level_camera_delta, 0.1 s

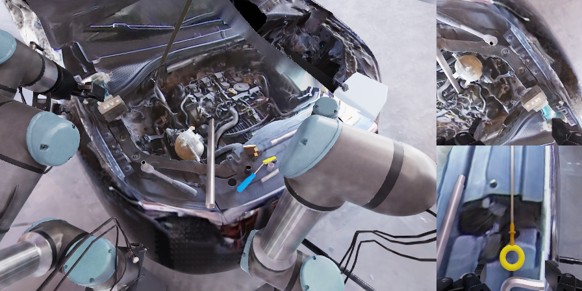R 411 864 593, 20 97 16, 64 0 -77, 75. L -353 500 501, 3 86 50, -100 0 6, 88. Camera 925, 2 82 57, 100 -2 0

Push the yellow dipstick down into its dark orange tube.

R506540509500500500501
